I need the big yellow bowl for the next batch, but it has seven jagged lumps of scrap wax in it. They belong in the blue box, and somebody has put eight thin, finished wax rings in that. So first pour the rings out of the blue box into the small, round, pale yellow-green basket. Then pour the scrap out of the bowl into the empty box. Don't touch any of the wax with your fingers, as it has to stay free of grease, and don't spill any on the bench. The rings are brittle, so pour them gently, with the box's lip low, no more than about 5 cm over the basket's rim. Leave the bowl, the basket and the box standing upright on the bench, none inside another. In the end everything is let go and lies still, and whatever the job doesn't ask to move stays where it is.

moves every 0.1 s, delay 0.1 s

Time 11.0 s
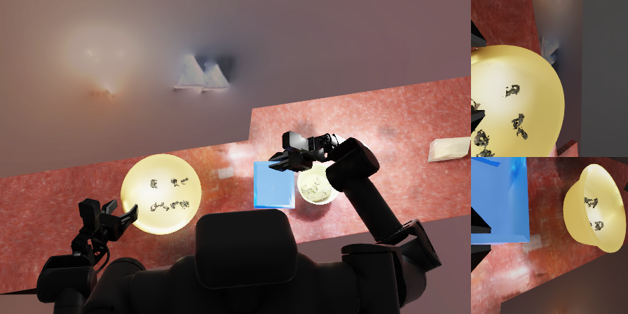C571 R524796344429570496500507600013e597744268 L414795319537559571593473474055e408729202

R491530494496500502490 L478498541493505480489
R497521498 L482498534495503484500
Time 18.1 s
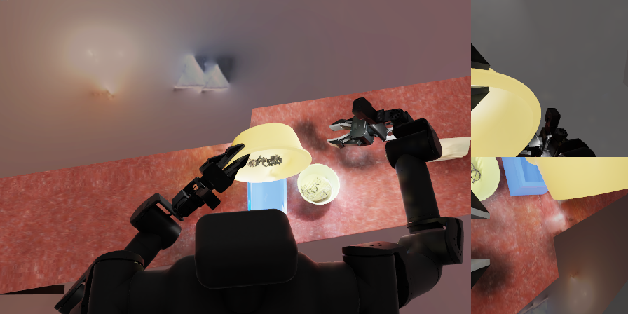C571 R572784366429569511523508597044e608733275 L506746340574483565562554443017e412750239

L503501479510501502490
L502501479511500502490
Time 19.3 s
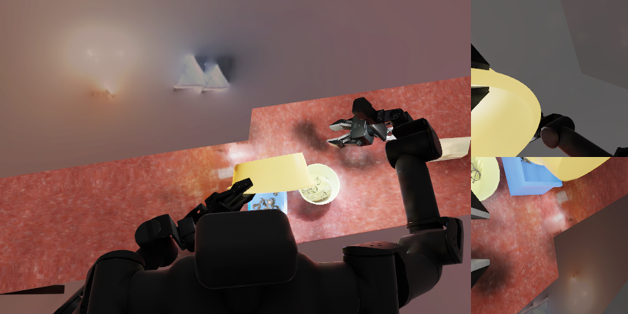C571 R572784366429569511523508597044e608733275 L510748318577465554556577469017e411748232

hold
hold
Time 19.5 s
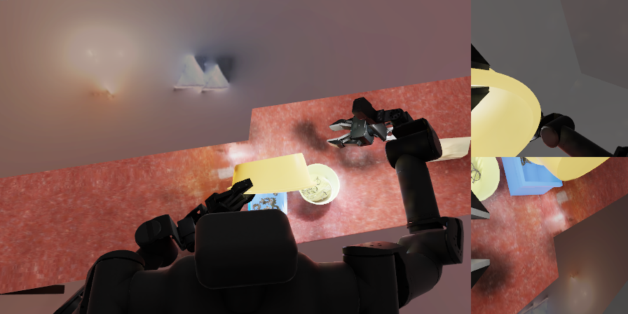C571 R572784366429569511523508597044e608733275 L510748318577465554556577469017e411748232

hold
L498498509495500499490
L497495518490500499490
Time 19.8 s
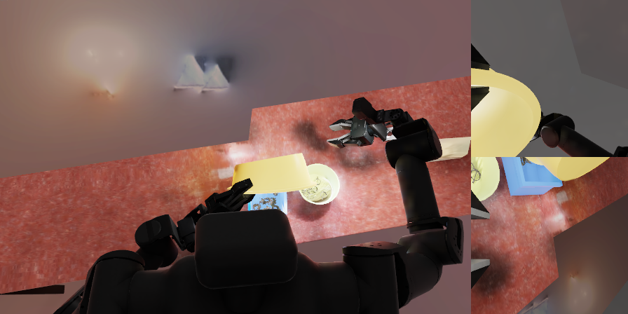C571 R572784366429569511523508597044e608733275 L509748319577466555557575466017e411748233

L495491532485499498490
L493490541480499497490
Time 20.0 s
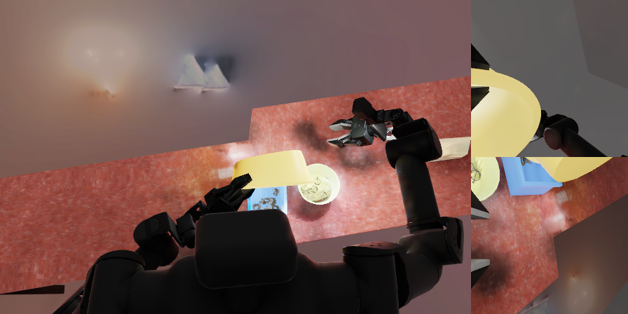C571 R572784366429569511523508597044e608733275 L508747325576472559558570458017e411748233

L492493548477499496490
L492496552475498495490
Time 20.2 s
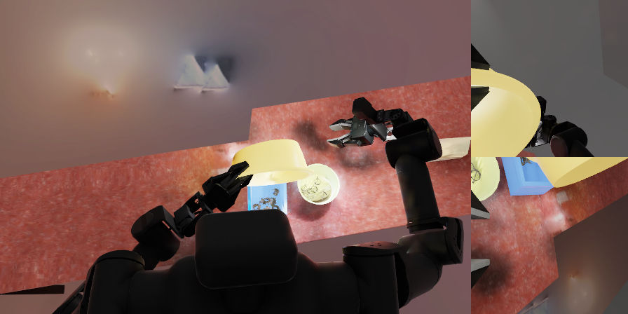C571 R572784366429569511523508597044e608733275 L506746334575481563560559446017e412749236

L490500551474497495490
L489502548475496495490
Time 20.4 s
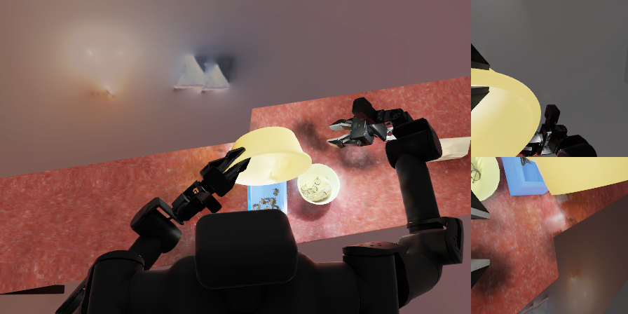C571 R572784366429569511523508597044e608733275 L504748345573491567564544437017e414751238

L486504544475494495490
L484503542475493494490
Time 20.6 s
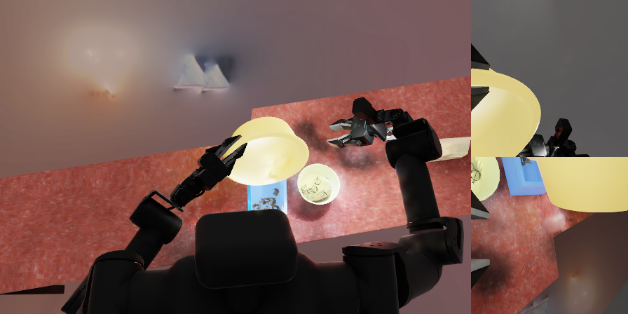C571 R572784366429569511523508597044e608733275 L501750354570502571568528432017e417753242

L477503533477493494490
L470503526478493494490
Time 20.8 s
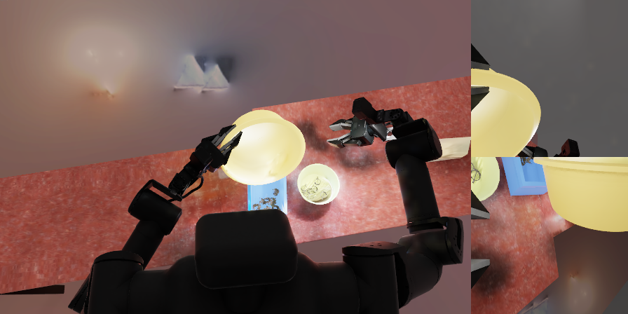C571 R572784366429569511523508597044e608733275 L497752360567512573572512432017e420754244

L457507514480493494490
L448509505482494494490
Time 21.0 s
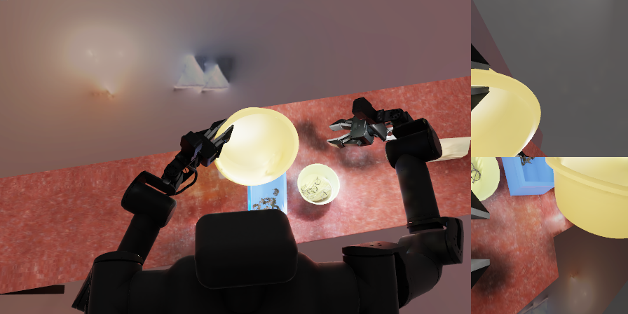C571 R572784366429569511523508597044e608733275 L489753363565520573575498434017e420754245

L440519496483494495490
L437524491485494495490
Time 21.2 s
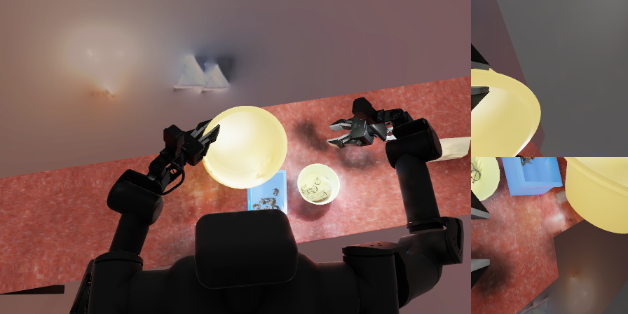C571 R572784366429569511523508597044e608733275 L478757362563526573577486438017e418753242

L438532487486495495490
L440537485486495496490
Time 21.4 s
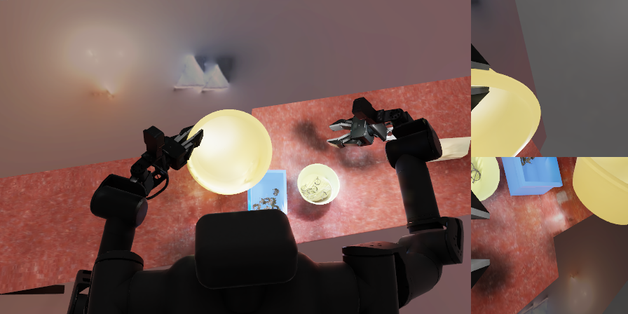C571 R572784366429569511523508597044e608733275 L466763359563531572578477442017e416751237

L442541483485495496490
L444541483486495495490
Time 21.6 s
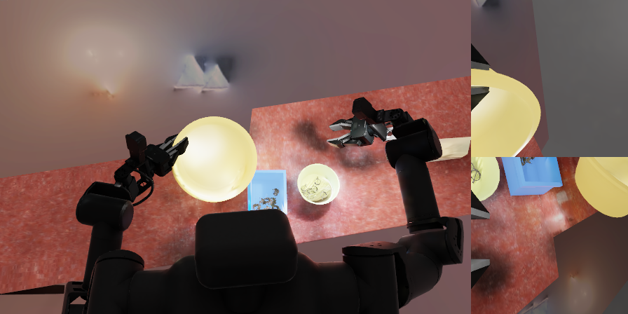C571 R572784366429569511523508597044e608733275 L455771355562536570579468447017e414750233

L444541481486495495490
L445541479486495495490
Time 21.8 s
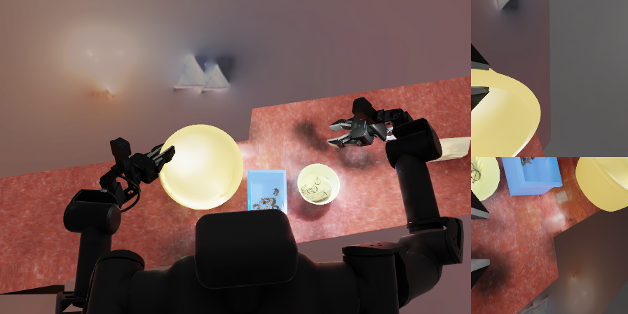C571 R572784366429569511523508597044e608733275 L445779351561540568578459453017e411748230

L446541478486495495490
L447541477486495494490
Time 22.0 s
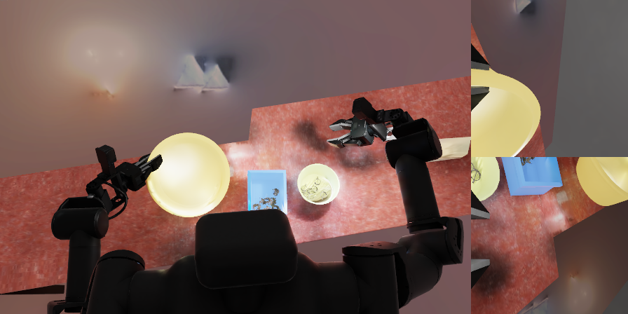C571 R572784366429569511523508597044e608733275 L434787346561544566578452460017e409746229

L452538478488496495490
L458535480489497495490
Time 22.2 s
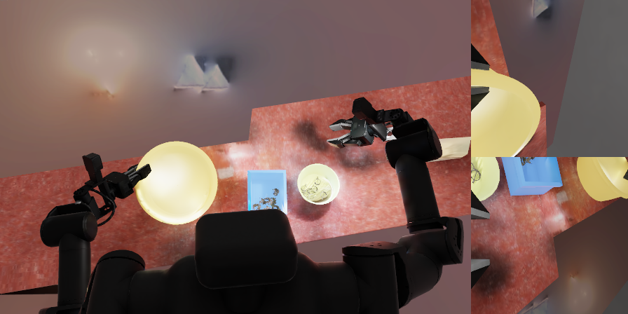C571 R572784366429569511523508597044e608733275 L424795341561547564577446466017e407744228

L471528485493497496490
L480522491496498498490
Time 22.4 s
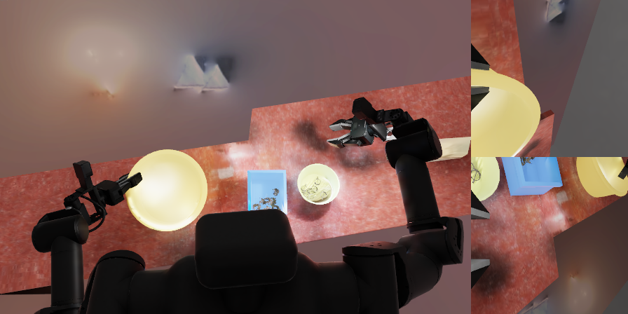C571 R572784366429569511523508597044e608733275 L418802338561549562576441471017e405744229

L492514496
L498509499
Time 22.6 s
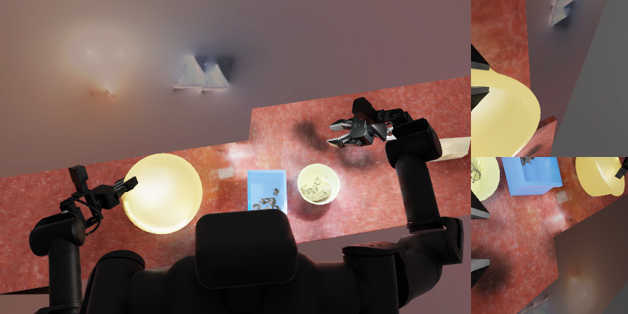C571 R572784366429569511523508597044e608733275 L416805336561549562575440472017e405744229

L500504500500500500514
L500503499499500500506
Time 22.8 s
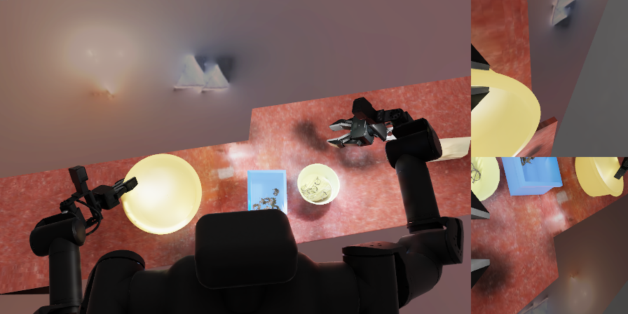C571 R572784366429569511523508597044e608733275 L416805337562549562575440472018e405744230

L500501499499500500525
L500501500499500500520
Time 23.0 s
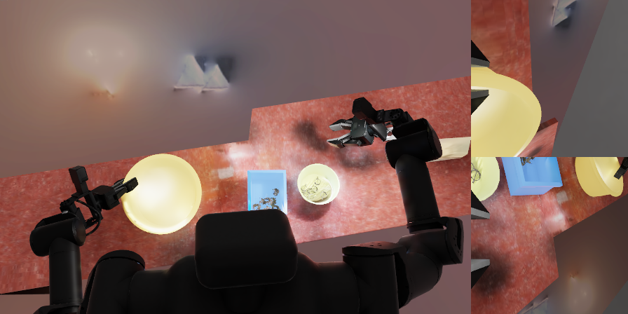C571 R572784366429569511523508597044e608733275 L416806336561549562575440473030e405744230

L497496498500500500514
L493491497
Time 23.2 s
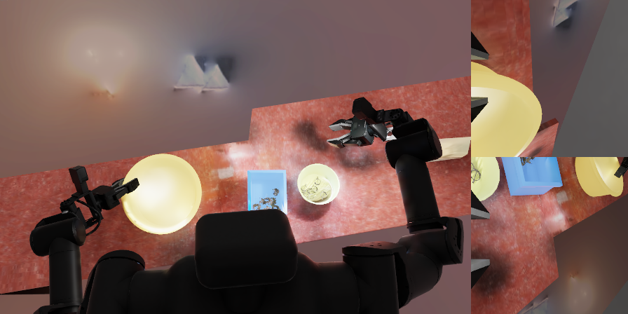C571 R572784366429569511523508597044e608733275 L416805336561549562575440472043e404743229

L484482493
L479476490
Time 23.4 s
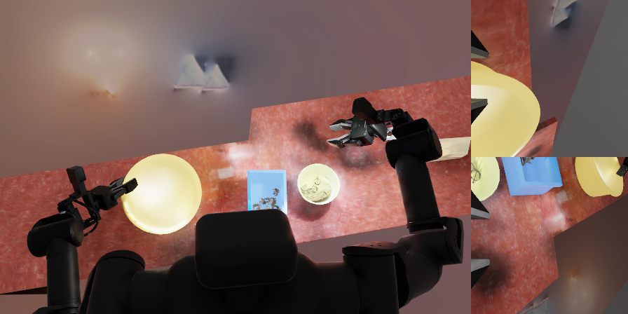C571 R572784366429569511523508597044e608733275 L413802335562549562575440472043e403742228

L474472488
L474470487
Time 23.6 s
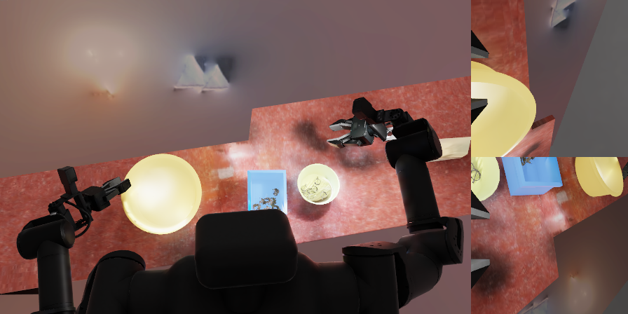C571 R572784366429569511523508597044e608733275 L409796333562549562575440472043e401739226

L477475490
L483481492
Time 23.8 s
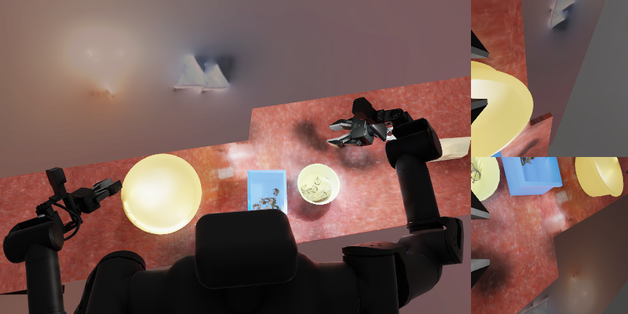C571 R572784366429569511523508597044e608733275 L404790331562549562575440472043e398737224

L491491495
L496497498
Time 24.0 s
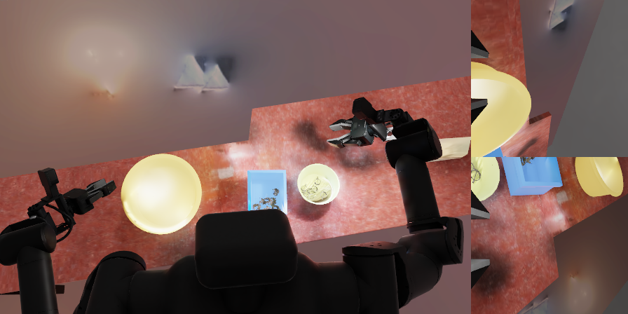C571 R572784366429569511523508597044e608733275 L402788330561549562575441472043e397735223

hold
hold
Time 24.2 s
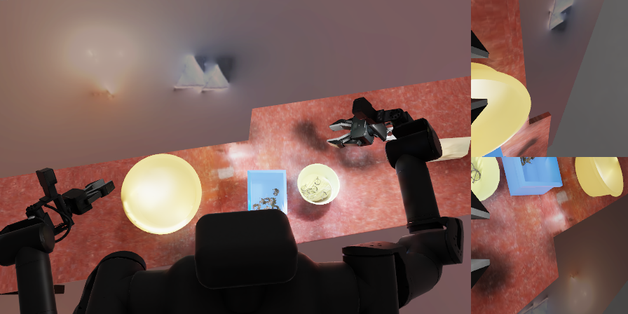C571 R572784366429569511523508597044e608733275 L402788330561549562575440472043e397735223

hold
hold
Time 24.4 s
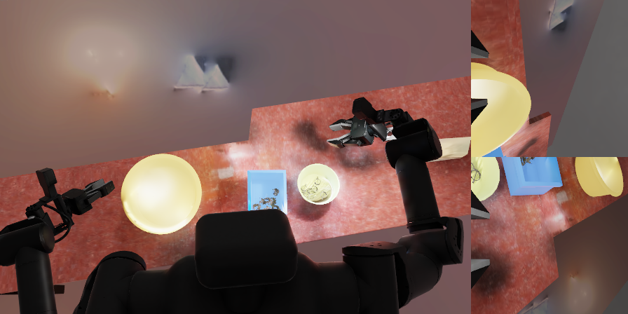C571 R572784366429569511523508597044e608733275 L402788330561549562575440472043e397735223

hold
hold
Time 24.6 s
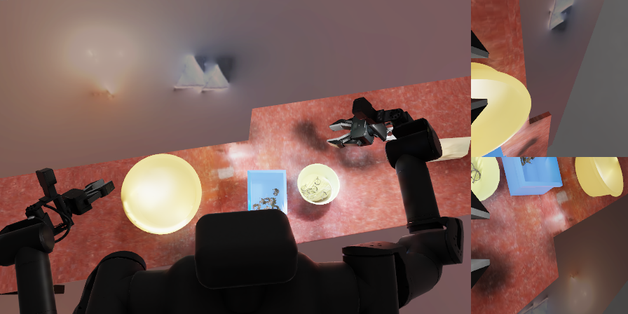C571 R572784366429569511523508597044e608733275 L402788329561549562575440472043e397735223

hold
hold
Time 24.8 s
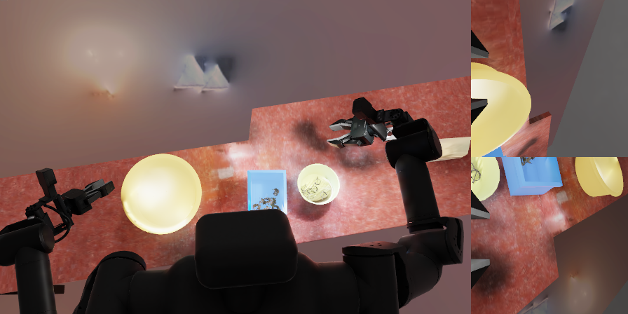C571 R572784366429569511523508597044e608733275 L402788329561549562575440473043e397735223

hold
hold
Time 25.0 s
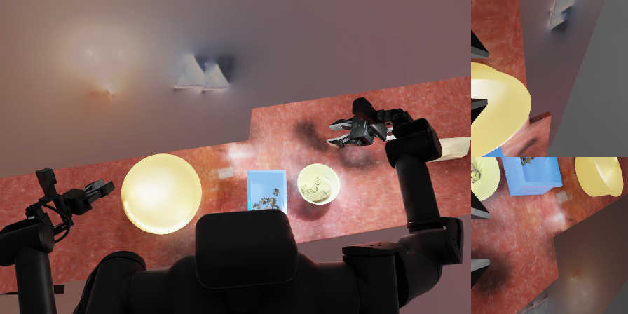C571 R572784366429569511523508597044e608733275 L402788329561549562575440473043e397735223

hold
hold
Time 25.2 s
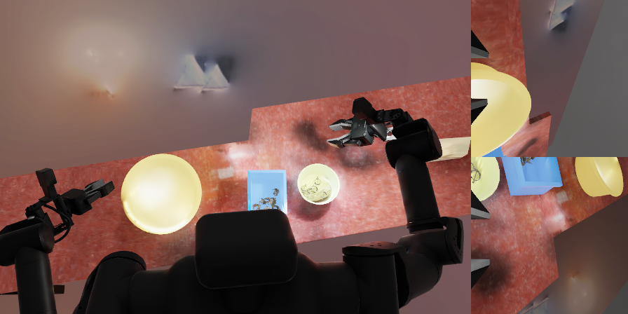C571 R572784366429569511523508597044e608733275 L402788329561549562575440473043e397735223

done
